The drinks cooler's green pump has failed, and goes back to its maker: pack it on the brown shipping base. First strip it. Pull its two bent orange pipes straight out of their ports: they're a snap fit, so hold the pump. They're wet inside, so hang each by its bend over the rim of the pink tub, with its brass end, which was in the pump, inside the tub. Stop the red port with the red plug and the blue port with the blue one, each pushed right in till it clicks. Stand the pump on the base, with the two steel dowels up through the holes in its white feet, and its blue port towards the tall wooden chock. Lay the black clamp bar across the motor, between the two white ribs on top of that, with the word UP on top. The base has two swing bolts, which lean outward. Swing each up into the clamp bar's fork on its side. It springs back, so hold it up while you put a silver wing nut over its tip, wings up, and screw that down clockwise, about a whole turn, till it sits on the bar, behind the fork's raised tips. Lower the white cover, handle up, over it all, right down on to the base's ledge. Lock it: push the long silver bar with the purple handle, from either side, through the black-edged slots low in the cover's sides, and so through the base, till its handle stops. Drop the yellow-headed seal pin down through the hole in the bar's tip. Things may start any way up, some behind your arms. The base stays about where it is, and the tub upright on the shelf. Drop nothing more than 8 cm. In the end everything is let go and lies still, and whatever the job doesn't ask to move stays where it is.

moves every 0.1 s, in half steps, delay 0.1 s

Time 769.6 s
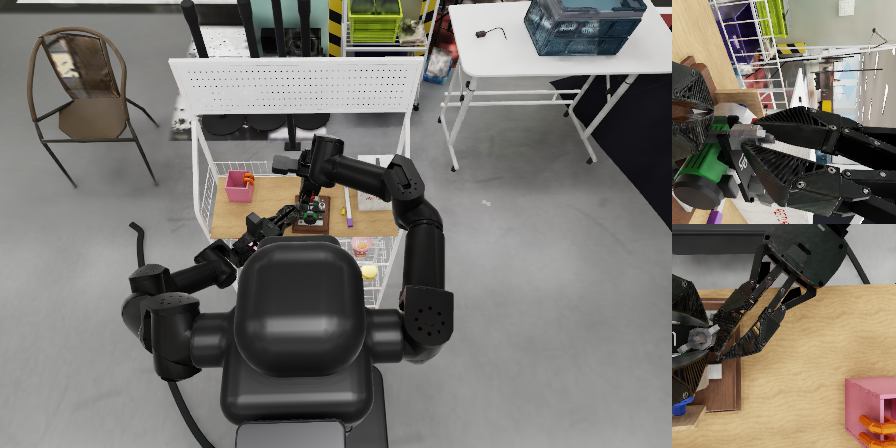C560 R473788433473596503507499600021e543698375 L471799438564513575576500435000e387745334

R497502496498538499500
R497502496499538502500
R497502496499538502500e491538495
R497502496497538501500
R497502496497538501500
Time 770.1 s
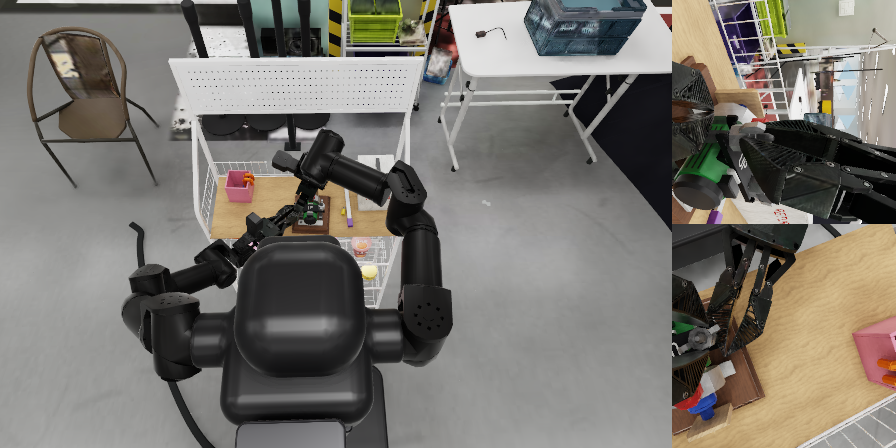C560 R473788433476596513541499591021e541704374 L471799438564513575576500435000e387745334

R497502496498538504500
R497502496498538504500
R496502498498540504500e484530491
R496502498498540504500e486526492
R498502499497538501500
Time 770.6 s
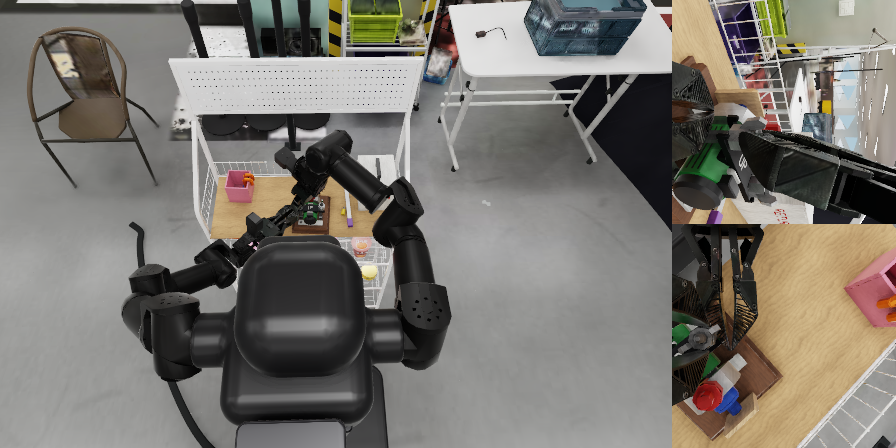C560 R473788432481596521570498571021e536714372 L471799438564513575576500435000e387745334

R498502499496538503490
R498502499498540504490
R498504499498540504504
R498504499499538502500e511532488
R498502499499538502500e514530487
